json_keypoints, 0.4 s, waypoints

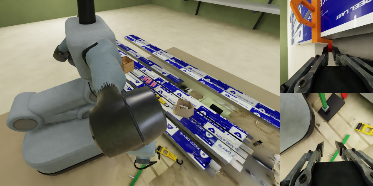R 52 -385 167, -1 35 -94, 88 -44 -18, 39. L 81 554 41, 26 69 -68, 18 -72 -67, 12. Camera -43 -671 973, 29 64 -71, 91 -41 0
{"right": {"points": [53.0, -427.2, 279.7, 25.8, -372.2, 172.5, 77.5, -398.2, 162.1]}, "left": {"points": [50.4, 471.5, 122.4, 84.2, 542.9, 30.6, 78.4, 565.9, 52.0]}}

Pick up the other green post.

{"right": {"points": [19.2, -478.8, 219.8, -9.5, -449.9, 103.1, 29.1, -495.1, 97.6]}, "left": {"points": [49.2, 473.7, 122.4, 81.5, 549.8, 34.8, 78.0, 564.2, 48.2]}}
